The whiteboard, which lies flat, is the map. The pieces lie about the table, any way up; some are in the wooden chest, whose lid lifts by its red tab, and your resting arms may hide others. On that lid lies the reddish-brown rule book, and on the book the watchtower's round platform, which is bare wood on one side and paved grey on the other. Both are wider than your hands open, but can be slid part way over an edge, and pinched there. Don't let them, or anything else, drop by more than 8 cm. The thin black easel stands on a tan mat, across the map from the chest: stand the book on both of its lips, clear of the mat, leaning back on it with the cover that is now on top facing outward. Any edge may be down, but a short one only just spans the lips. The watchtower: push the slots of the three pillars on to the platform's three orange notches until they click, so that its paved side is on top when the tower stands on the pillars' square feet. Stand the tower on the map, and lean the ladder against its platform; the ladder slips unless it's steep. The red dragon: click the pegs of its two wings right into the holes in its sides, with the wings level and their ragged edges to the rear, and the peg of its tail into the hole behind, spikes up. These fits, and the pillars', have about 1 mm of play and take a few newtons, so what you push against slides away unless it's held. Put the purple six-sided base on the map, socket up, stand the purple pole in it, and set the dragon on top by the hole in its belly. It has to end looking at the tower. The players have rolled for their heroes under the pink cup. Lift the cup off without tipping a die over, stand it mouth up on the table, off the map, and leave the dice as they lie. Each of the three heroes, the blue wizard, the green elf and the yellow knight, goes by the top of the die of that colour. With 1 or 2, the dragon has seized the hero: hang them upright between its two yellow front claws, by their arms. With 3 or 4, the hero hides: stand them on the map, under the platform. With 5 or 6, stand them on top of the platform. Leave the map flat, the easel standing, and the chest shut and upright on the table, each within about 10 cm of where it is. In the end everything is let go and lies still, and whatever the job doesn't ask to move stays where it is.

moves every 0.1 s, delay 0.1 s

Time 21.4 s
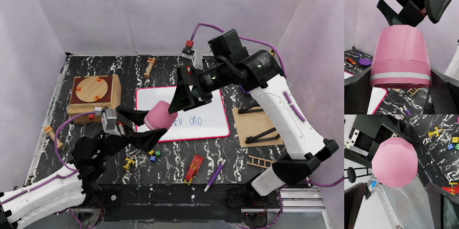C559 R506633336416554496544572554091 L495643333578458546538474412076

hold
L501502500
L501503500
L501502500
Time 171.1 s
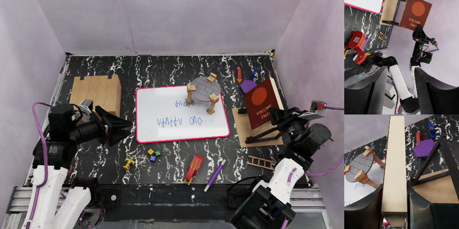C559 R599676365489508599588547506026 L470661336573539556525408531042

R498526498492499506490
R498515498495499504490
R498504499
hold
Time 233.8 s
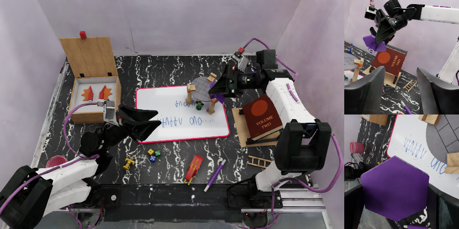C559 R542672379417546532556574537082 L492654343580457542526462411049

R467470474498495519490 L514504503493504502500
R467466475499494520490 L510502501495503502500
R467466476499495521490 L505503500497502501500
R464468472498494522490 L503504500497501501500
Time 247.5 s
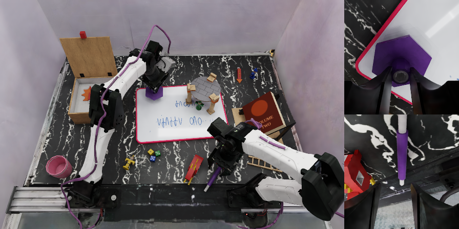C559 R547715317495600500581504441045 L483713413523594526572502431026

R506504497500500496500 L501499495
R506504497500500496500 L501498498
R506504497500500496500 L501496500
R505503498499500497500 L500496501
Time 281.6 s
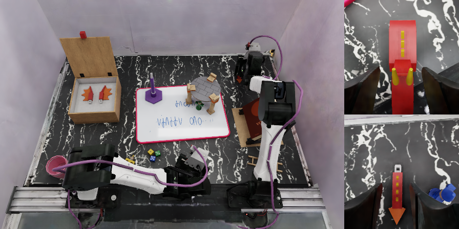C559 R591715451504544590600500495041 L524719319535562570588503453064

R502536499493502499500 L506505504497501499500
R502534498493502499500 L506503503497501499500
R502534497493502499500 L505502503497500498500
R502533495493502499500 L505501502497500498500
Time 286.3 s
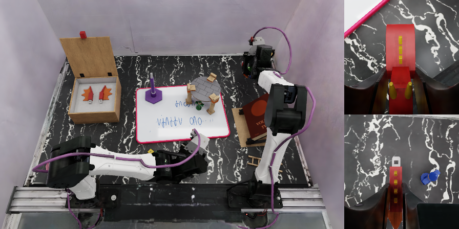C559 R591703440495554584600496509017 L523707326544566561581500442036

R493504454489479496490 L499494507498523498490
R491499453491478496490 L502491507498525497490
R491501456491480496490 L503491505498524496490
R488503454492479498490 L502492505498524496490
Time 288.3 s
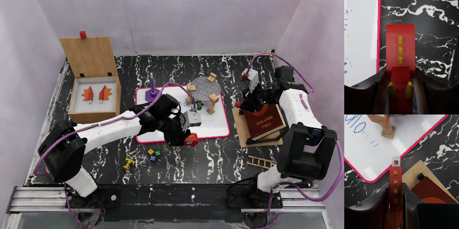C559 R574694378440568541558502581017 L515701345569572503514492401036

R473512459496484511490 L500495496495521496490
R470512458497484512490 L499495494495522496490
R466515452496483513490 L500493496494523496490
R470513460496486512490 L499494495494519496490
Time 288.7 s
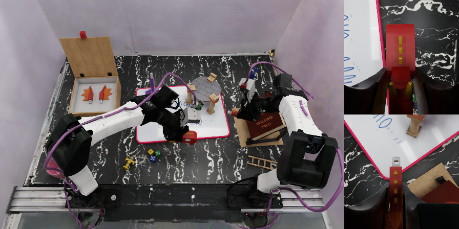C559 R569695367432566533548505588017 L514700348568573493500491400036

R468511462497486513490 L500496490494515496490
R466513462497486514490 L501497485494511496490
R461516455497485516490 L503497485494509495490
R467513463497488514490 L504496487494507495490
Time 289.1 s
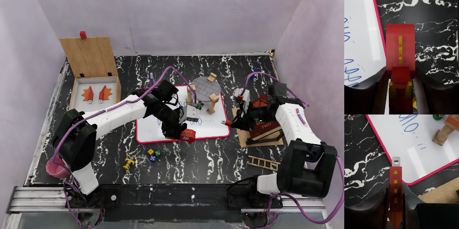C559 R562697357425561525536508593017 L513700349566574486491490401036

R467511465498488515490 L505496489495506495490
R469509470498489514490 L505496491495505495490
R468511469498489514490 L505497493496504496490
R471509473498490513490 L504497495497502497490
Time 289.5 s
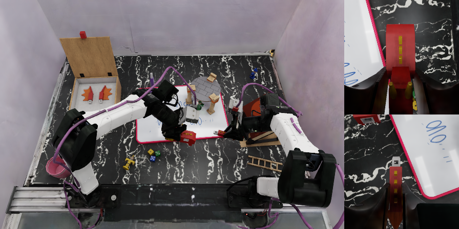C559 R554700348418555516526510596017 L514700347567572481486487402036

R476507478498492513490 L502498497498501498490
R482506484497494511490 L500499498
R482506488496496509490 L500499500
R482505491496497508490
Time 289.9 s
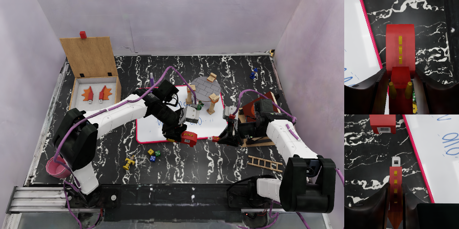C559 R549701343414550511519510598017 L514699346569570478484485402036

R482504492496498507490
R483503493495499507490
R484504493494500507490
R484506493494499506490
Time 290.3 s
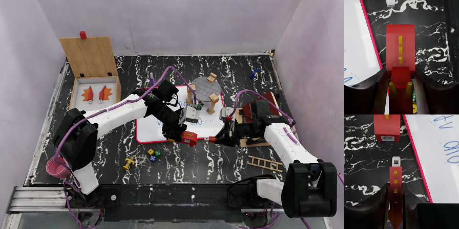C559 R545700343413548511517507598017 L515699346569569478484485402036

R487507493493499506490
R490507494494499505490
R494508493494499505490
R495509492494499504490
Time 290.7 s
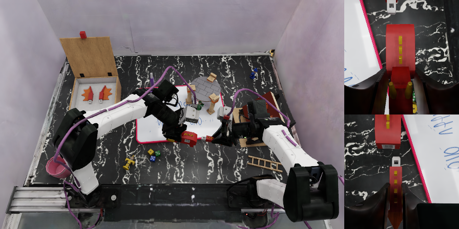C559 R542700343412547511517508598017 L515699346569569478484485402036

R495509491494499504490
R495508491494499504490
R495507492494498504490
R496503495496498503490
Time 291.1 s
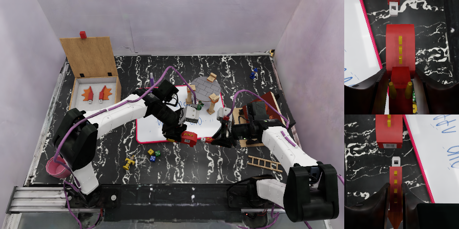C559 R542701342412546511517511598017 L514699346569569478484485402036

R497502498497499502490
R499501499
hold
hold
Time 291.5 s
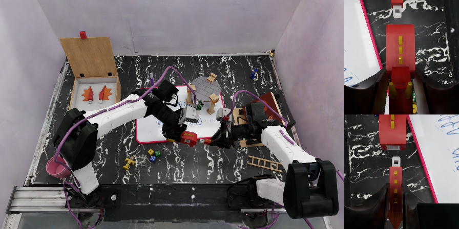C559 R541702341411544508516514598017 L514699346569569478484485402036

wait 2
R498499499500500501490
R496498498
R494497497500501502490
R492496499
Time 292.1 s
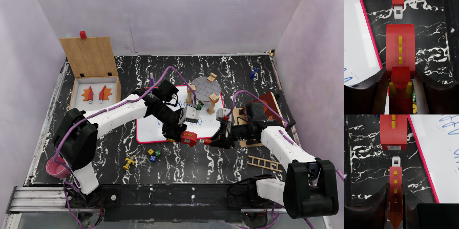C559 R540702341410544508516515598017 L514699346569570478484485402036

R492495501
R495494503
R497496504
R500497504
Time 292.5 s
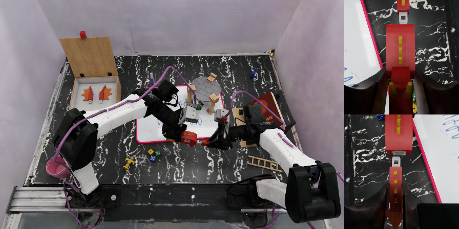C559 R538702340410542507515516597017 L514699346568570479484486402036

R500497503
R500498502
R500498502
R500498502
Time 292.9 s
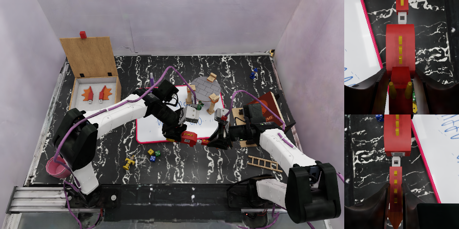C559 R538701340410542508516516597017 L514699346568570479484486402036

hold
hold
hold
hold
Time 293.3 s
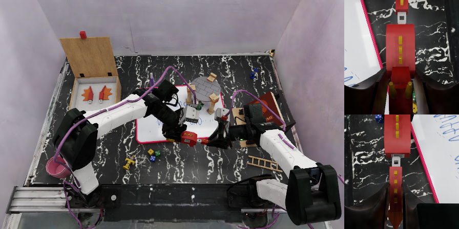C559 R538700340409542509516515598017 L514699346568570479484486402036

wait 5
R501502501500500500490
R500502502501500502490
R499502502
R497501502
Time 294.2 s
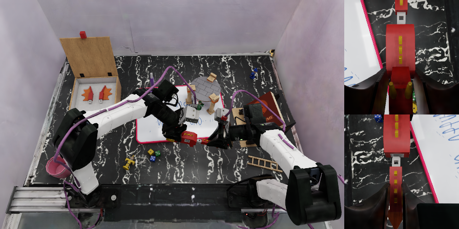C559 R538701341410542509516514598017 L514699346568570479484486402036

R496499503
R495498503
R494499502
R494499501
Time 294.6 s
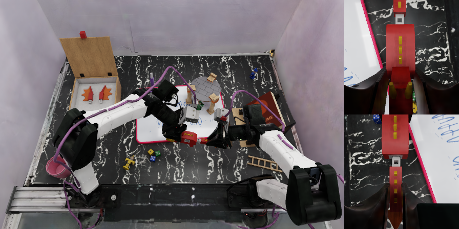C559 R537701341409541509516513598017 L514699346568570479484486402036

R496500501
R498500501
hold
hold
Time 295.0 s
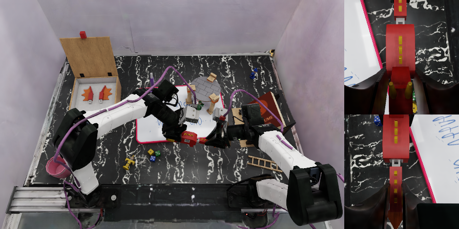C559 R536701341409540509516513598017 L514699346568570479484485402036

hold
R497501501
R494500501
R492500502
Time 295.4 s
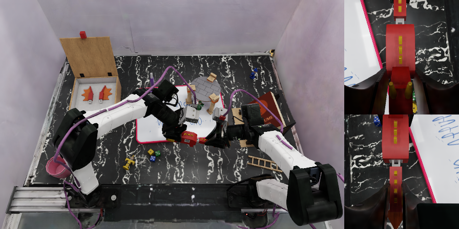C559 R536701341409540509516514598017 L514699346568570479484485402036

R491499503
R490498504 L502499500
R490497504 L503499500
R492497503 L503498500
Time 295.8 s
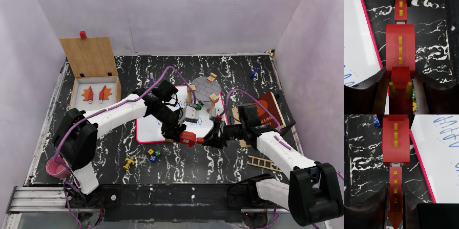C559 R533701342409541509516514598017 L513700346567571479485485402036

R495498503 L503499500
R500499501 L503499499
R504499501 L503499499
R504499500 L503499499
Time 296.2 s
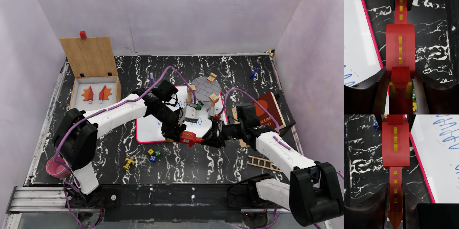C559 R532701342409541509517514598017 L513700346568571479485485402036

R504499500 L502499500
R502499498
R502499498
R502500498
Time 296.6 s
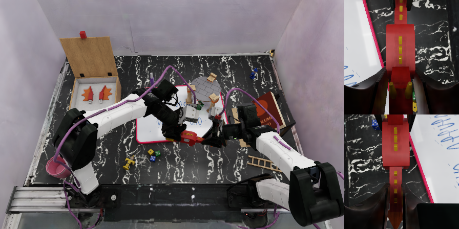C559 R533701342409541510517513598017 L514699347568570480485486402036

R501500497
R501500497
R500500497 L499500498
R500500497 L499500498
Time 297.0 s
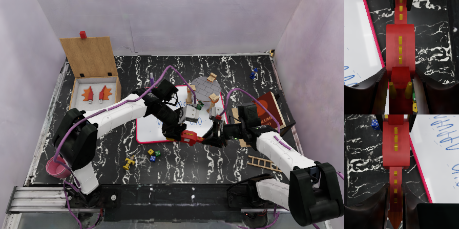C559 R533701342409540510516512598017 L514699347568570480485486402036

R500500497
R500500498
hold
hold
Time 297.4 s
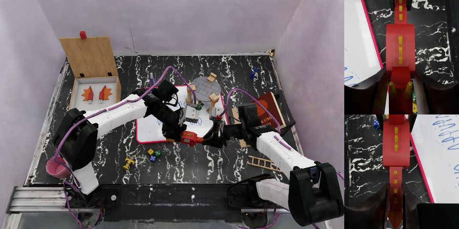C559 R533701342409540509515513598017 L514699346568570479484486402036

hold
hold
hold
hold
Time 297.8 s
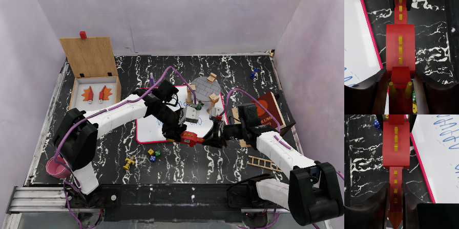C559 R533701342409540509515514598017 L514699346568570479484485402036

R500500501500501500514
R500500501500501500512
R500500501500501500511
R500499502
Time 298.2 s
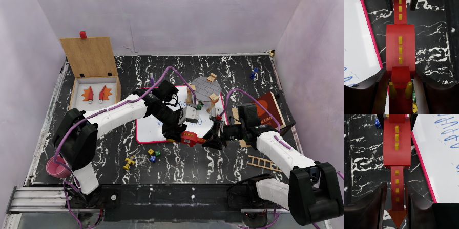C559 R533701341409541508516515598028 L514699346569570479484486402036

R500498503
R500499503
R500499503502500500512
R499498503502500500512
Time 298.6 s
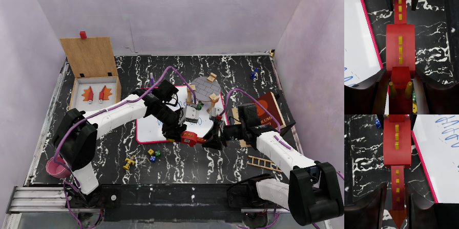C559 R533701341409541508516516597029 L514699346569570479484486402036

R499499503502500500509
R500499503
R500499503
hold
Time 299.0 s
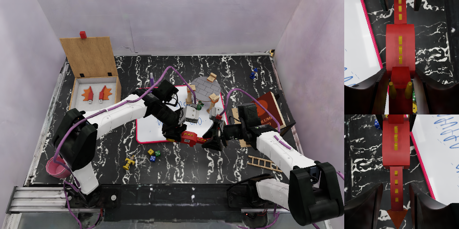C559 R533701341409540509516515598040 L514699346569570479484486402036

R511495499
R523491498
R531483496 L499502503501492500490
R531475492 L498503505502484500490
